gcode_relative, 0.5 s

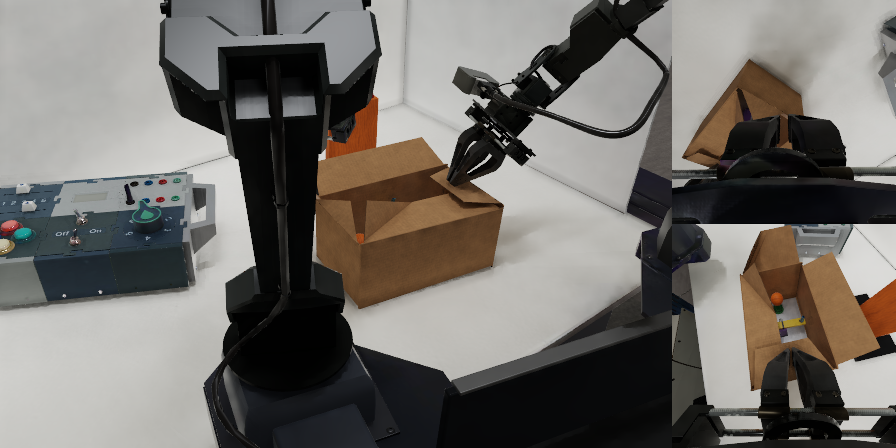R 264 -70 140, 10 64 -76, 99 -16 -1, 0. L 221 200 230, 20 -23 -95, 74 68 -1, 5. Camera -395 415 586, 76 -33 -56, -39 -92 0

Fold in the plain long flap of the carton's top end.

T1 G91 G1 X67.1 Y-31.3 Z12.6 A5.2 B-0.9 C7.4 S0.0
T2 G91 G1 X0.0 Y0.0 Z0.0 A0.0 B0.0 C0.0 S4.9
